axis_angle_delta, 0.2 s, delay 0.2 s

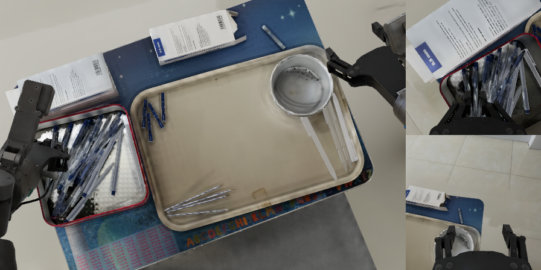R 366 -242 204, 82 8 -57, 11 -99 3, 72. L 418 245 68, 34 -26 -90, -61 -79 -1, 13. Camera 186 73 1151, 14 -6 -99, -38 -93 0

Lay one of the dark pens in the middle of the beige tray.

left position: 2.0 -1.8 -3.7; rotation: -0.93 0.31 0.21 0.1; gripper: 1.2
